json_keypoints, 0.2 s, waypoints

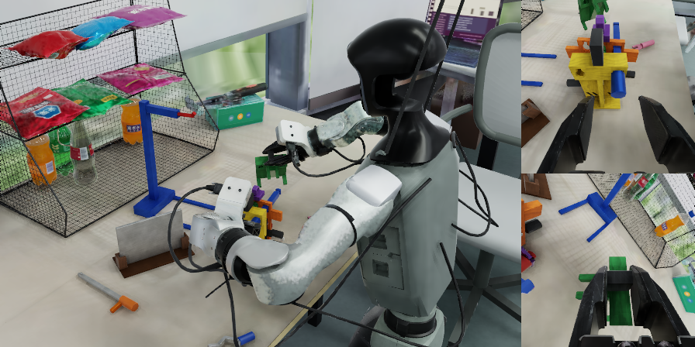R 327 -114 133, 84 27 -47, 53 -62 58, 22. L 242 96 105, 17 -84 -51, -98 -20 0, 44. Camera -261 819 710, 48 -73 -49, -84 -55 0
{"right": {"points": [226.0, -146.1, 190.3, 315.5, -100.6, 121.2, 337.7, -126.5, 145.7]}, "left": {"points": [222.0, 197.2, 165.9, 211.2, 89.7, 104.8, 273.5, 102.4, 104.6]}}

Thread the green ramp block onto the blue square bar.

{"right": {"points": [218.4, -140.3, 191.5, 316.0, -103.4, 131.3, 325.4, -118.5, 140.5]}, "left": {"points": [221.9, 197.2, 165.9, 210.7, 89.7, 104.8, 273.7, 102.4, 104.7]}}
